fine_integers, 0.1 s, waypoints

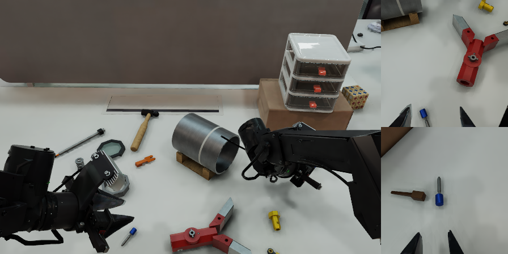R 492 -273 40, 46 -66 -59, -82 -57 0, 24. L 296 126 130, 45 -66 -60, -83 -56 1, 42. Camera -43 1 606, 77 0 -63, 0 -100 0
49249,-27256,3989,21957,-11481,11093,2398,29629,12634,13009,21956,-11604,10943,4177

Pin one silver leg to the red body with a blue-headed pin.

49443,-27718,4289,21571,-11615,11288,2342,29686,12703,12962,21930,-11626,10864,4202
